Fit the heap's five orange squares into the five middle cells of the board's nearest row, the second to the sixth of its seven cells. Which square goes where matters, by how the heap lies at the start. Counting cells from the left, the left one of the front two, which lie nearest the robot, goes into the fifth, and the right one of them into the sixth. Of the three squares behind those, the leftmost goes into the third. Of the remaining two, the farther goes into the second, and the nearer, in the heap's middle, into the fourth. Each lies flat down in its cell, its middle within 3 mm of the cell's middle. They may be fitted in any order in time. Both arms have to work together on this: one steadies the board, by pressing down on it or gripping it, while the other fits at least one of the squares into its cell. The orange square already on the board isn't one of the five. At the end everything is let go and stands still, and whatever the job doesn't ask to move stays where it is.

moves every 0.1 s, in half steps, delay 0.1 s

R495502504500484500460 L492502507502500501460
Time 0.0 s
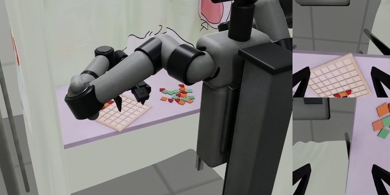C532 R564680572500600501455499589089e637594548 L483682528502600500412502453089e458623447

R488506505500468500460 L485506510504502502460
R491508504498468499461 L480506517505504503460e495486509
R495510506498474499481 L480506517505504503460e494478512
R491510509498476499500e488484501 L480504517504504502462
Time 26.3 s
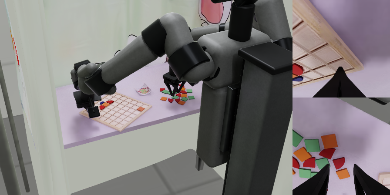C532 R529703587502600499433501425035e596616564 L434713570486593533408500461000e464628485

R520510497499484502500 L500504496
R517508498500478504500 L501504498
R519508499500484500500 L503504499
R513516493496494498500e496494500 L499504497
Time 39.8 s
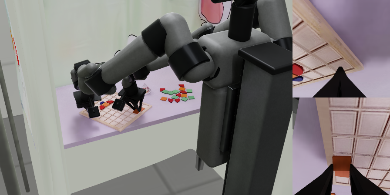C532 R488711568522597511419512558024e556623549 L434713570486593533408500461000e464628485

R496502498 L501504498
R496502498500500500514 L500504496
R496500498500500500507 L500504496
L499504497
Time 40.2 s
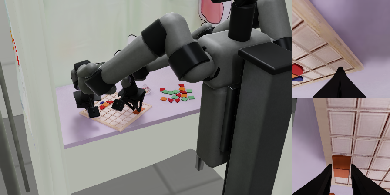C532 R487711568523597511419512558030e556623549 L434713570486593533408500461000e464628485

L501504498
L500504496
R504502502 L500504496
L500504496
R502490501 L501504498
R502480501 L503504499
R500484500 L499504497
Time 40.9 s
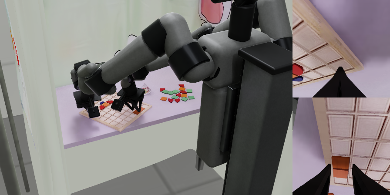C532 R487710567522597512419511557031e555623549 L434713570486593533408500461000e464628485

R504492502e497486501 L498504495
R506498501e497488501 L500504496
R502498505 L499504497
R500500504 L501504498
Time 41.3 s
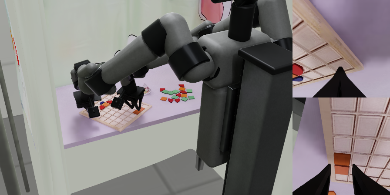C532 R487708567522597510419512557031e556621550 L434713570486593533408500461000e464628485

L500504496
L500504496
L499504497
L503504499
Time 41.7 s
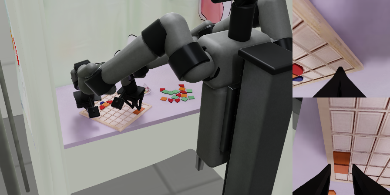C532 R487709568522597511419512558031e556621550 L434713570486593533408500461000e464628485

L499504497
L498504495
L500504496
L499504497
L503504499
L500504496
R520498513496494503500 L500504496
R540496528495486506500 L501504498
R562498546495486506500 L501504498
R573498554495488504500 L500504496
